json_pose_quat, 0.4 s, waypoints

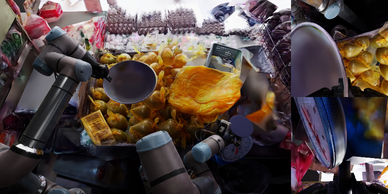R 360 -638 149, 51 -78 -36, 83 55 0, 24. L 541 31 346, -12 -56 -82, 14 81 -57, 8. Camera 3 -206 1075, 51 6 -86, 3 -100 -5
{"right": {"position": [0.360, -0.638, 0.149], "rotation": [0.497, 0.390, 0.727, -0.269], "gripper": 0.024}, "left": {"position": [0.541, 0.031, 0.346], "rotation": [0.038, -0.084, -0.950, 0.299], "gripper": 0.008}}

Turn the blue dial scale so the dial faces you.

{"right": {"position": [0.363, -0.637, 0.154], "rotation": [0.436, 0.530, 0.624, -0.374], "gripper": 0.000}, "left": {"gripper": 0.000}}
